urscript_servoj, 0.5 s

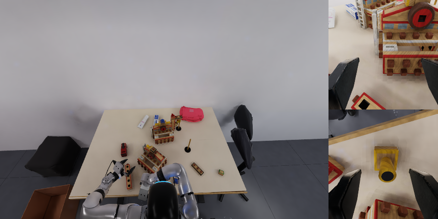R joints -113 -7 94 -7 17 33 66, 166 93 48, 0 0 -100, 22 97 0, 54. L joints -9 104 -44 -10 -89 -36 -27, 275 222 133, 76 -59 -26, -61 -79 0, 72. Camera -61 -8 1004, 70 1 -72, 2 -100 1
servoj([-1.9767, -0.1172, 1.6404, -0.1281, 0.2913, 0.5706, 1.1582]) # right
rq_move(86) # right
servoj([-0.1554, 1.8162, -0.7697, -0.1667, -1.5513, -0.6206, -0.4763]) # left
rq_move(31) # left

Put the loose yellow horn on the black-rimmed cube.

servoj([-1.8920, -0.0537, 1.7187, -0.0595, 0.2541, 0.5748, 1.0900]) # right
rq_move(82) # right
rq_move(30) # left
